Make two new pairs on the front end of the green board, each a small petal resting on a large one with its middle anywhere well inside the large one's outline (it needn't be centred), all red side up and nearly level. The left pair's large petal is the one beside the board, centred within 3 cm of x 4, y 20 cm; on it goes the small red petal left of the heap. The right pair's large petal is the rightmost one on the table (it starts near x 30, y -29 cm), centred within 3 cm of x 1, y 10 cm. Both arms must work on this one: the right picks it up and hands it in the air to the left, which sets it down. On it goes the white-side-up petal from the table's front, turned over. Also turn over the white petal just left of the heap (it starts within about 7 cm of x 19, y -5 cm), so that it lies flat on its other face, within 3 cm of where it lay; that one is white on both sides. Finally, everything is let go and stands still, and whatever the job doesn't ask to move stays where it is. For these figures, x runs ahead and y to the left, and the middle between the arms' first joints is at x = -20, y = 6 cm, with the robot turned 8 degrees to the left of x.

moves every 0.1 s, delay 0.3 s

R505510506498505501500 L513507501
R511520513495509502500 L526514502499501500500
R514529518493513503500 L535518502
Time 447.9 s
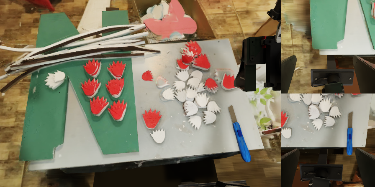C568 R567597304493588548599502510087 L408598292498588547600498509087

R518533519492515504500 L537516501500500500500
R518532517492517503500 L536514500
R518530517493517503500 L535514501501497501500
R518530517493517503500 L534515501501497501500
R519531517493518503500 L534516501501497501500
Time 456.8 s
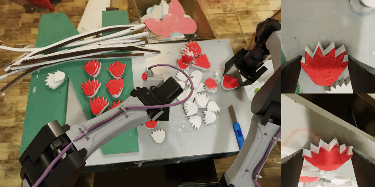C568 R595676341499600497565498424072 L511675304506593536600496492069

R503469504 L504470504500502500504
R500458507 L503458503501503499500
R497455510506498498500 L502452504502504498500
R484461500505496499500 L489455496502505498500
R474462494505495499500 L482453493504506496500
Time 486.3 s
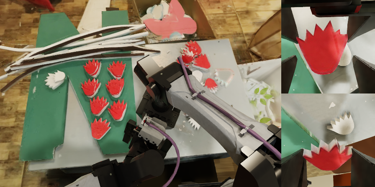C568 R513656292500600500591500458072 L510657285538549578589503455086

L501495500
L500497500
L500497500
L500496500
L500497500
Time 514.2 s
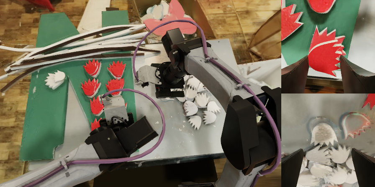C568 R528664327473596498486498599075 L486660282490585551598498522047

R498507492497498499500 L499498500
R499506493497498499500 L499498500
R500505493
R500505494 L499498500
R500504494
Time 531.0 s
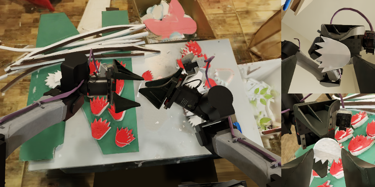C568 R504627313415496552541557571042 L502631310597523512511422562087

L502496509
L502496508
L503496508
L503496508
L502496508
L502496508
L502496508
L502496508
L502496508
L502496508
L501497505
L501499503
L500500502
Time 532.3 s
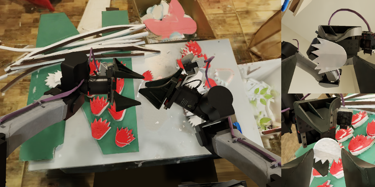C568 R504627313415496552541557571042 L502631311597523513510422561087

hold
hold
hold
hold
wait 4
R500500500500499500504 L500500501501500500494
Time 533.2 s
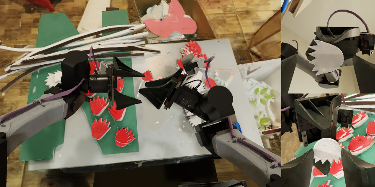C568 R504627313415496552541557571042 L503630312596523514510421561087

L500500500501500500494
L500500500500500500487
L500500500500500500487
L500500500501500500487
L500500500500500500487
L500500500500500500487
L500500500500500500487
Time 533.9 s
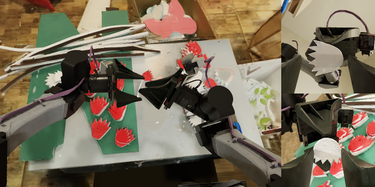C568 R504627313415496552541557571042 L503630312596523514510421561069

L500500500501500500487
L500500500500500500487
L500500499500500500487
L500500499500500500487
L499500499500500500494
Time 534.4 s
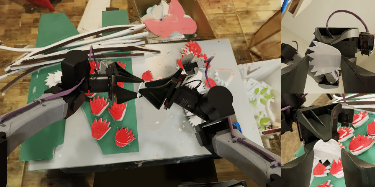C568 R504627312414496552540557571042 L503630312596523514510421561047

L499500499500500500494
R500500500500500500525 L500500499500500500494
R500500500500500500525 L500500499500501500504
R500499500500500500516
hold
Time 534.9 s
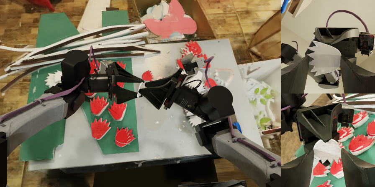C568 R504627312414496552540557571046 L503630312596523514510421561047

hold
hold
R513498494499502497500 L490502502505503504500
R526496487498502494500 L480503504510506507500
R537492483499503490500 L485504505518509509500
R538494481501503488500 L492503508525511508500
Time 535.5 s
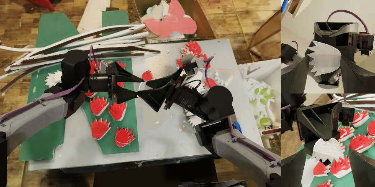C568 R504628312414498551540559570066 L503630312596524513511422561047

R537500483500503484500 L504507506527513509500
R536501486501502481500 L509513505527513510500
R536497492503502478500 L512516506527512512500
R537493495506502477500 L515516505527512513500
R538495497506502476500 L516517506527512513500
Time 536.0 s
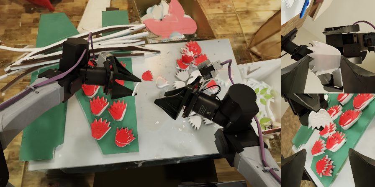C568 R518631305419520555553563556066 L500633315593536507528417549047

R540498498506502475500 L515518507527512513500
R541501499504503474500 L514519508525512514500
R542502499503503473500 L513519508525511514500
R544504499502503473500 L513519508525511514500
R545506499500503473500 L513519508524511515500
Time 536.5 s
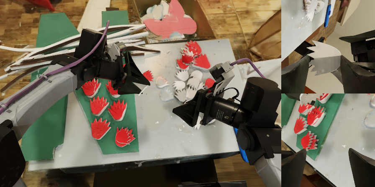C568 R533633299429547553570553547066 L506638316586550504549415519047

R546509498498504473500 L513520508523511515500
R546509497497504472500 L513520508523511515500
R547509496496504472500 L512520508523510515500
R548510495494505473500 L512520508523510515500
R549510493493505473500 L511520508522510516500
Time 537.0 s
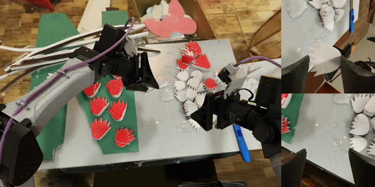C568 R547636296449569552585533540066 L512644319577564507564424488047

R549510492492506473500 L511520509522510516500
R536505495496504480500 L511520509522510516500
R524501498498502487500 L510520509522510516500
R514498499500501492500 L510520509522510517500
R509497499500500495500 L510520509522510517500
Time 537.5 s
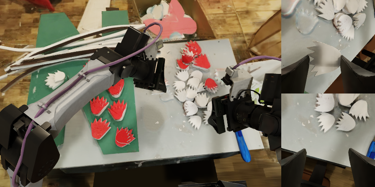C568 R562641293475585546594510533066 L519651320565574514573444460047

R507497499500500496500 L510520509522509517500
R506496500501500497500 L509519509522509517500
R505496500 L508519509521509516500
R505496500 L509518511522509516500
R505496500 L507520511519507513500
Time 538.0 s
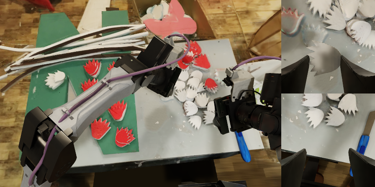C568 R566642293482587545595503532066 L525658322553581525573471438047

R505496500 L504521510515505510500
R505496500 L499519508510503508500
R505496500 L495520505506501506500
R504496500 L494522503503500505500
R502497500 L494523499501499504500
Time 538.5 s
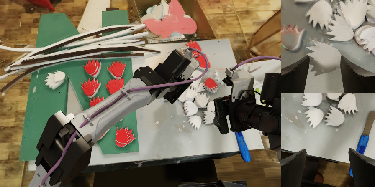C568 R566642293482587545595503532066 L531664324545581536567496426047

R501498500 L493525496500499505500
L493525496499499505500
L494524496499499504500
L494524496499500503500
L494521495499500504500
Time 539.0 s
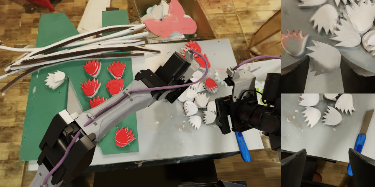C568 R567641293483587546595501532066 L531667326544580540567501425047

L493518495499500504500
L494515495499499503500
L494514495499499503500
L494513496499499503500
L495512496499499503500
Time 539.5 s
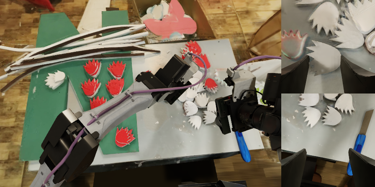C568 R567641293483587546595501532066 L531671326544581540566501425047

L495512496499499503500
L495512496499499503500
L495512496499499503500
L495512496499499503500
L495511496
L497509497
L498504499
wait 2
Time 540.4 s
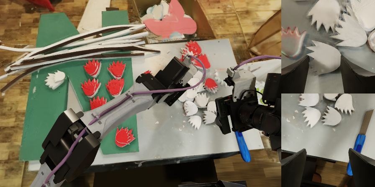C568 R567641293483587546595501532066 L529673325542582539567502426047

hold
L499501499500500500517
L500500499500500500517
L500499500501500500511
L501498501
L501498500
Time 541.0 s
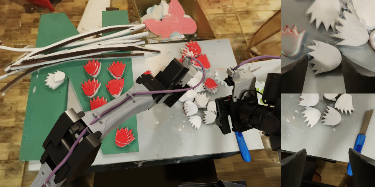C568 R567641293483587546595501532066 L529674325541583539567502426057

L501497500
L501483501
L502467501
L504465503
L502453506503499495500
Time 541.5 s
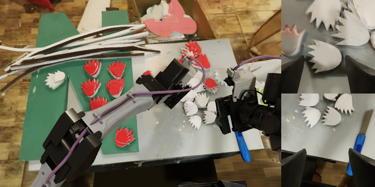C568 R567641293483587546595501532066 L529675325540583539567503426063

L494447503503497495500
L494449503503497495500
R490503510498500500500 L486442503505495494500
R479506520497500499500 L475444500505493494500
R473509527496501499500 L466449496503492496500
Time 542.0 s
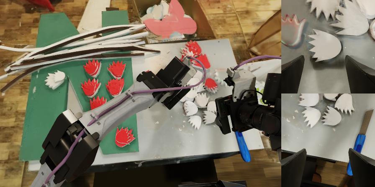C568 R567641293483587546595501532066 L526671322536586536567502426063

R472512527495503499500 L462452498503490495500
R473511527495504499500 L460454500503489495500
R472511528495504499500 L459455498503489496500
R481508519497504499500 L473462501504492495500
R481509519497504499500 L472463500503492496500
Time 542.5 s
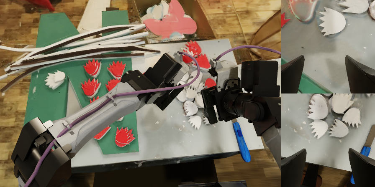C568 R558643301483589543594501535066 L516659318535585539571503430063

R478509523497503499500 L466465497502491496500
R471512529496502499500 L459462495502490497500
R479510519497503499500 L469465498503491496500
R479510519497503499508 L470465498503492496500
R476509523497503498508 L465469495502491497500
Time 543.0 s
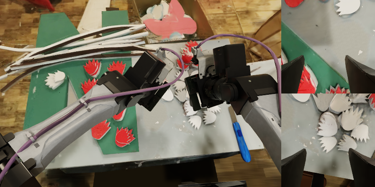C568 R549645310485591538594501534066 L504652315532585542577502436063

R470513528496502498500 L457469493501490498500
R469516526495502498500 L454468493503489497500
R470515525495502498500 L453471492503489496500
R469515525495502498500 L452475491502490497500
R469515525495502498500 L452479491502490497500
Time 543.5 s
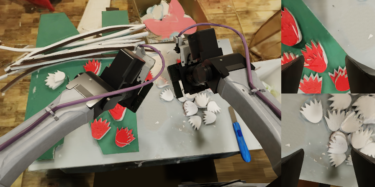C568 R538648320486593535594501533073 L491645312528585544583502444063

R469516525494502498500 L454482490502490498500
R469517525494501498500 L454483488502491498500
R478514516496501498500 L468485492502493498500
R477515515496501498500 L467485492502493498500
R475515517496501498500 L463487490501493498500
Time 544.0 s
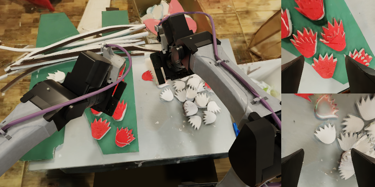C568 R526651332488595530594502533073 L473640307523585548589502455063

R469518524496501498500 L455487488501492498500
R477518514496501498500 L469485492502495497500
R480520512496501498500 L470486491502496498500
R481519511496501498500 L467489488501496498500
R478523515497500498500 L458489485501494498500
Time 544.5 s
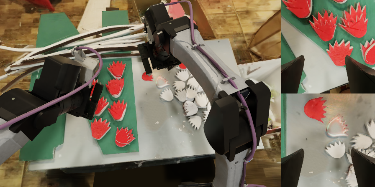C568 R516654341489596526595502533073 L459638303517585550594502465063

R482522507496500497500 L472487489502497497500
R488526502497500497500 L473488489502497497500
R492528500498500498500 L469490487501497498500
R493532501 L459490485501495498500
R495531495496500497500 L473489489502497498500
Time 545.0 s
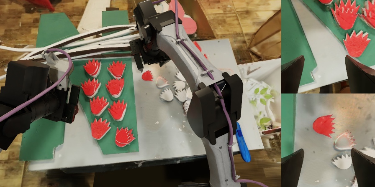C568 R510658346490597523595502532073 L445636300512585552596502474063

R497530491494500497500 L474490489502498498500
R497525490495500497500 L470492487501498498500
R497522491495500497500 L464491485501496498500
R497521491496500497500 L475490489502498498500
R497520492496500497500 L481491490503500498500
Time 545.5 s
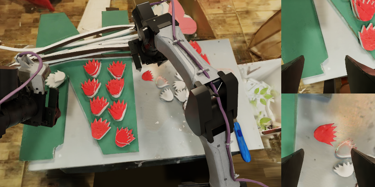C568 R509661348489596525595502532073 L432635296508586551598502482063

R497520492496500497500 L483492490502500498500
R496520492496500497500 L483492490
R497520492496500497500 L486492492502500498500
R497520492496500497500 L489492493503501498500
R496520492496500497500 L492491493503501498500
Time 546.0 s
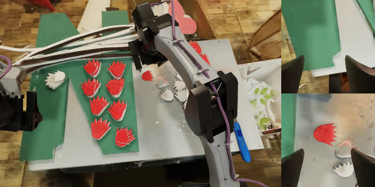C568 R509661348490596525595502532073 L420634292504586551599501490063

R496520492496500497500 L494491493503501498500
R496520492496500498500 L494492494503500498500
R496520492496500498500 L494492495503500498500
R496520491496500498500 L494492494503500499500
R496520492496500498500 L497492495503501499500
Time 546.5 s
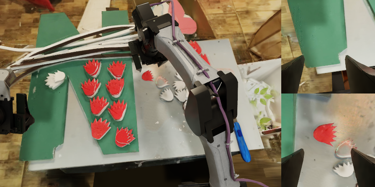C568 R509661348490596525595502532073 L415634290503586551600501492063

R497520491496500497500 L499492495503501498500
R496519492496499498500 L501492496503501498500
R496519492496499498500 L502492496503501498500
R496519492496499498500 L502492496503501498500
R496519492496499498500 L502492496503501498500
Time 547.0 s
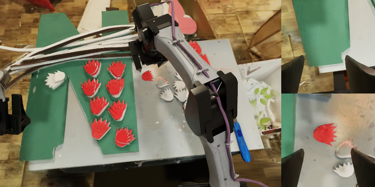C568 R509662348490596525595502531073 L412634290503586551600501493063

R496519492496499498500 L502492496503501498500
R497517493496500498500 L502492496503501499500
R498513494497500498500 L502492496503501499500
R500506497 L501493498
R501502499 L501495498
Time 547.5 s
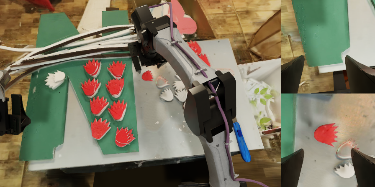C568 R509664347490597523595502532073 L413633289503586551600501493063

L501496498
L501495498
L501495498
L501495498
L501495499
L501495499
L501496499
L500496499
L500496499
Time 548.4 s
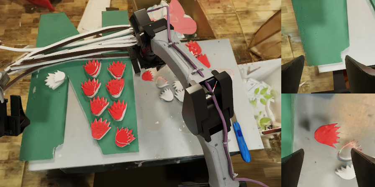C568 R508666346492597522595501532073 L413633289504586552600501492063

L500496499
L501496499
L501496499
L501496499
L501496499
R499507500 L501496499
R499513501499501500500 L500497500
R500516499 L500498500
R501515499
R501512499499502500500
R500509500
R500509500
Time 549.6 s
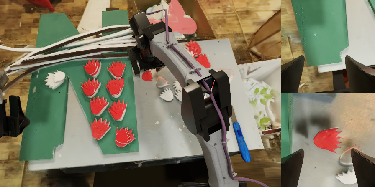C568 R508670346492597521595501531073 L413632289504585553600500492063

R501509500
R501510500498501499500
R501507500
R501503501
hold
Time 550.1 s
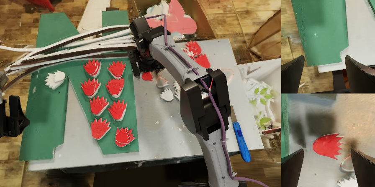C568 R508674346492597521595501530073 L413632289504585553600500492063

hold
hold
hold
hold
hold
hold
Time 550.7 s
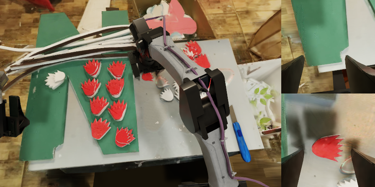C568 R508675346493598520596501530073 L413632288504585553600500492063

R500502501
R500504501
R500505501
R500507501
R500509501
R500511501
R501512501
R500500500
hold
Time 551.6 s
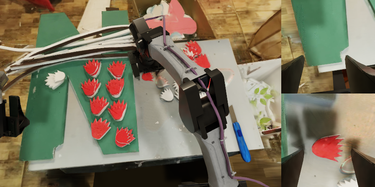C568 R508675346493598520596501529073 L413632288504585553600500492063

hold
hold
R500500501500500500495
R500500501500500500495
R500500501500500500490
R500500500500500500490
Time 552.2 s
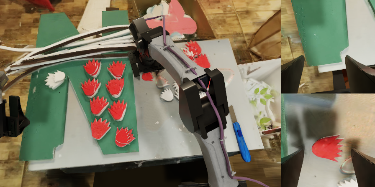C568 R508675346494598520596500529072 L413632288504585553600500492063

R500500500500500501490
R500500499500500501490
R500500499500500501490
R500500499500500500490
R500500499500500500490
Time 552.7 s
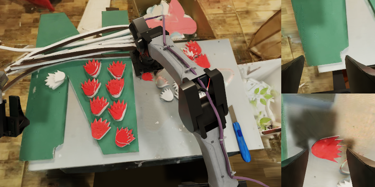C568 R508675347494598520596500529057 L413632288504585553600500492063

R500500499500500500490
R500500499500500501490
R500500499500500501490
R500500498500500500495
R500500498500500500495
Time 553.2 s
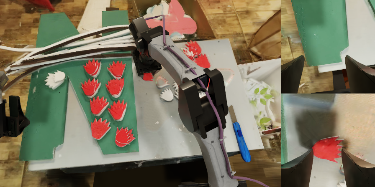C568 R508675347494598520596500529043 L413632288504585553600500492063

R500500499500500500495
R500500498500500501505
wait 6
R499485501500500500508
R498470503
R496457502
R494451501504500502500
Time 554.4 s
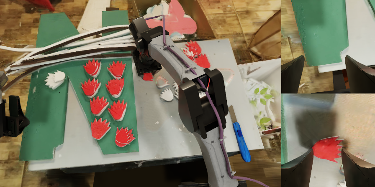C568 R508675347494598520596500529043 L413632289504585553600500492063

R495458486504500502500
R494460473504500503500
R494459468505500503500
R493458466506501503500
R493463463506502503500
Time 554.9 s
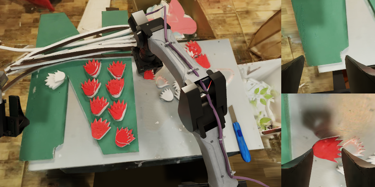C568 R509668343496599515596499528043 L413632289504585553600500492063

R494469460505502503500
R490473460505502502500
R488476461505502502500
R486478461505502502500
R482481463504503502500
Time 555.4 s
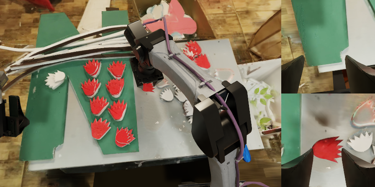C568 R507660327495599516596500529043 L413632289504585553600500492063

R479482465505503502500
R477483467505503502500
R474483469505504502500
R470482473505504502500
R469483474505504502500
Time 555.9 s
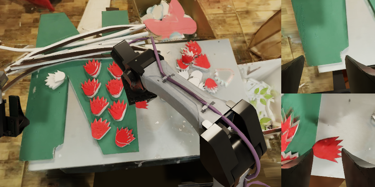C568 R501659310495599516596500529043 L413632289504585553600500492063

R467484478505504502500
R464484482504505502500
R461485487504505503500
R459491490504505502500
R459495491503504501500
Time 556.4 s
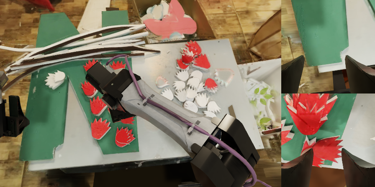C568 R488658297495598517596500529043 L413632289504585553600500492063

R459495493503504501500
R472493497504504502500
R477495499504503502500
R479497501504503502500
R478500500503502501500
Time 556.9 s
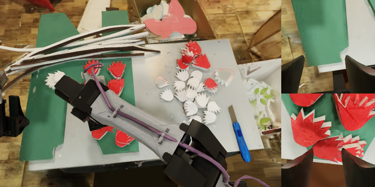C568 R472658291495598518596500527043 L413632289504585553600500492063

R483499498
R489499500503501501500
R494499502503501501500
R497500502503501501500
R497503502503501501500
